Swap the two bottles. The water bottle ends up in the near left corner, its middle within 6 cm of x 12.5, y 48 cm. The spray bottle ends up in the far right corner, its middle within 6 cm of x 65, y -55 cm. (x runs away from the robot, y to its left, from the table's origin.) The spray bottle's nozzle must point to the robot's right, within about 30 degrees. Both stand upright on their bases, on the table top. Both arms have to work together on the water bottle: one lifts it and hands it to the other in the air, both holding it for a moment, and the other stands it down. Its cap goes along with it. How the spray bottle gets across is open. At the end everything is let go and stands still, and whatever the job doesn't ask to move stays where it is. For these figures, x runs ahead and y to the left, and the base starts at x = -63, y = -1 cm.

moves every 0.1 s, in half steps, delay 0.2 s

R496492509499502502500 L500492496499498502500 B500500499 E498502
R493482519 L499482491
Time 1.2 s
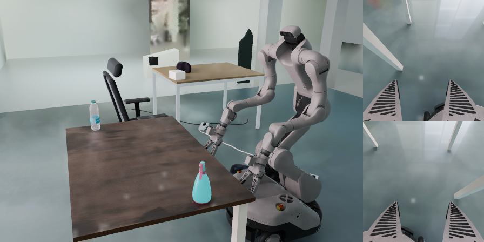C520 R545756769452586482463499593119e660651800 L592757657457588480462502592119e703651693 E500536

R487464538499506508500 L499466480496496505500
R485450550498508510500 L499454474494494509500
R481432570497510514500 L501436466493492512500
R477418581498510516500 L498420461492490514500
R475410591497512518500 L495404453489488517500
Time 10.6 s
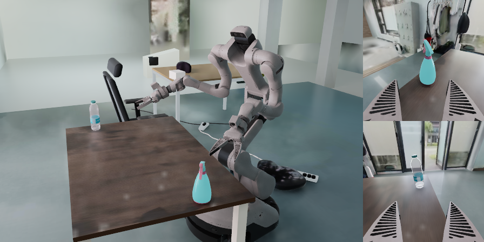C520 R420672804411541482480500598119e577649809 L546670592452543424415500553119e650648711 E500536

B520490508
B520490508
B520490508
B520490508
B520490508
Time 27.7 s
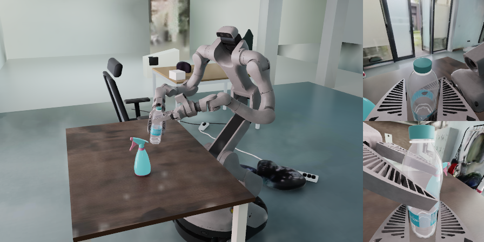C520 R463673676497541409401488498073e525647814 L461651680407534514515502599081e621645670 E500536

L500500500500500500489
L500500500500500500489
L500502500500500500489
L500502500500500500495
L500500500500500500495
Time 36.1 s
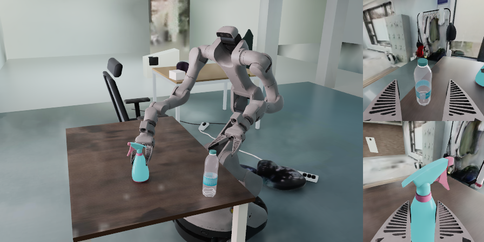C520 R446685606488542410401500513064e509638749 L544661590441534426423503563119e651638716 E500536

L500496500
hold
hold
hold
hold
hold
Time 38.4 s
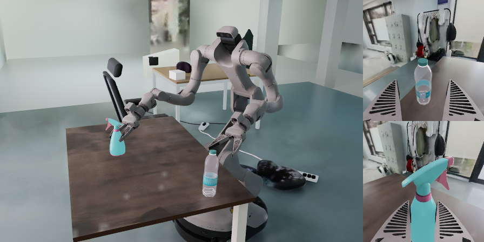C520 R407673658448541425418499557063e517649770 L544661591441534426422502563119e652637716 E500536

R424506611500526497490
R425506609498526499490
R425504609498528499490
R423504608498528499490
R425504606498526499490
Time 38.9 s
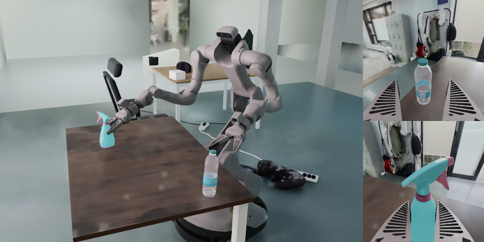C520 R386673687431541441434498575063e517649774 L544661591441534426422502563119e652637716 E500536

R420504608498528499490
R417496606498528499490
R419496604498526499490
R417496606497526500490
R416496607499528502490
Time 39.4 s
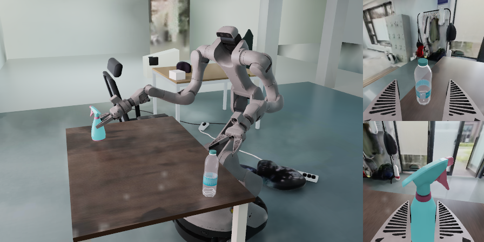C520 R366674715419542459455499589063e514648773 L544661591441534426422502563119e652637716 E500536

R416494607499528502490
R415494609500528500490
R412492612500528500490
R411490610499528502490
R416490607499528502490
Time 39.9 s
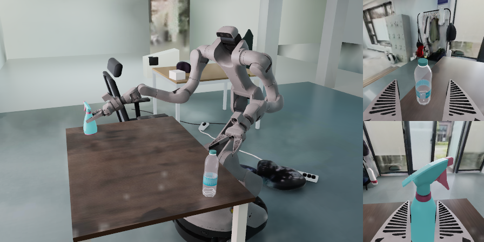C520 R346675743412543480477499597063e503644770 L544661591441534426422502563119e652637716 E500536

R420490602499526502490
R430488587499522502490
R440488575500520503490
R458490551499514502490
R469492534499508502490
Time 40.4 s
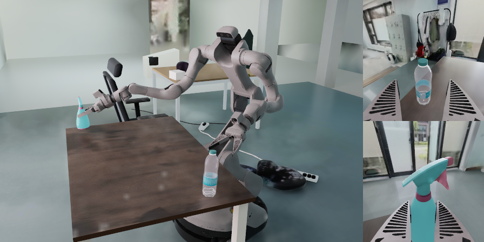C520 R328675768409542500499499600063e490636767 L544661591441534426422502563119e652637716 E500536

R482492519
R492494509
R498496506
R498498506
R498498506
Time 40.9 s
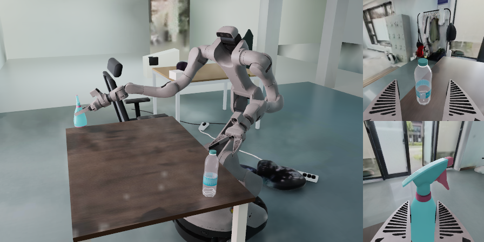C520 R323674773409542504504499600063e485632767 L544661591441534426422502563119e652637716 E500536

R499498504
R499498502
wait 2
R499512502
R500528500
R500546500
R501556498
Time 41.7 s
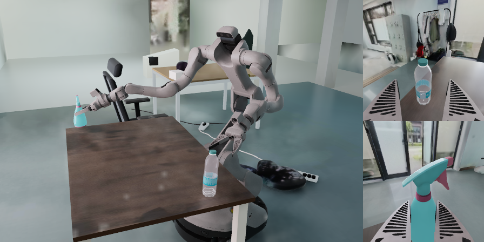C520 R323675774409541504505499600063e485632767 L544661591441534426422502563119e652637716 E500536

R501544498
R498526499
R498510499
hold
hold
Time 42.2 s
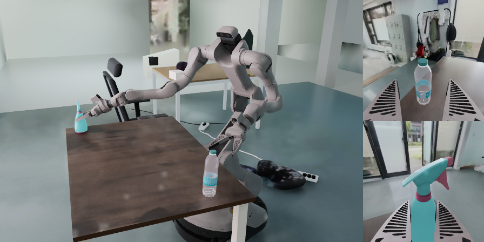C520 R323685774409542504505499600063e484631767 L544661591441534426422502563119e652637716 E500536

hold
R500500500500500500540
R500500500500500500540
R501500498500500500540
R503500500500500500522
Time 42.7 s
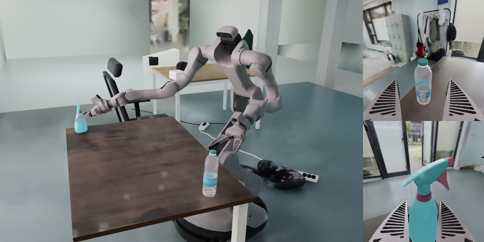C520 R323685774409542505505499600086e484631767 L544661591441534426422502563119e652637716 E500536

R511496499500500500512
R521496499
R540488499
R555480496
R575472495
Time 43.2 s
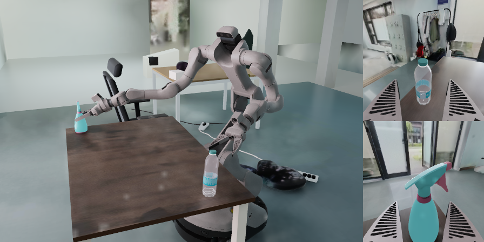C520 R325682774409541505505499600118e487634767 L544661591441534426422502563119e652637716 E500536

R586468494
R582472495
R573478493
R552486494
R536494491
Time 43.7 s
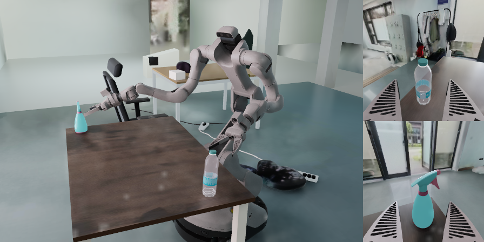C520 R342672774409541505505499600118e502643768 L544661591441534426422502563119e652637716 E500536

R520500491
R510504491
R504506493
R504506493
R504504493
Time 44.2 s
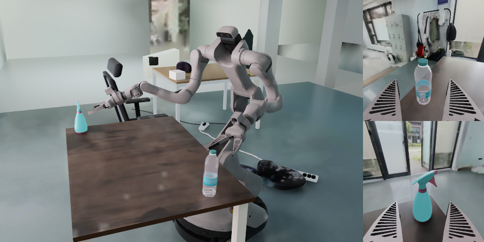C520 R347670774409541505505499600118e507645768 L544661591441534426422502563119e652637716 E500536

R502504494
R501502496
hold
hold
hold
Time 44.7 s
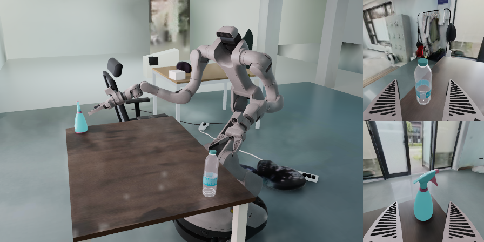C520 R348670773409541505505499600118e507645768 L544661591441534426422502563119e652637716 E500536

hold
hold
hold
hold
hold
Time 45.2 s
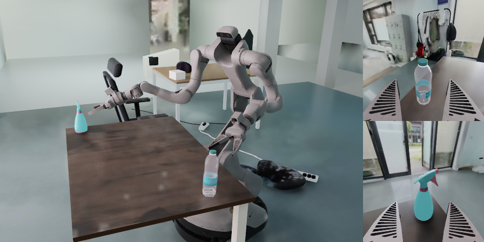C520 R348671773409541505505499600118e507645768 L544661591441534426422502563119e652637716 E500536

hold
hold
hold
hold
hold
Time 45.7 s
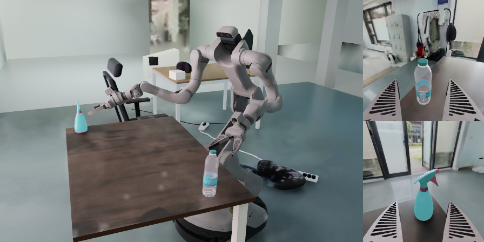C520 R348671773409541505505499600118e507645768 L544661591441534426422502563119e652637716 E500536

done
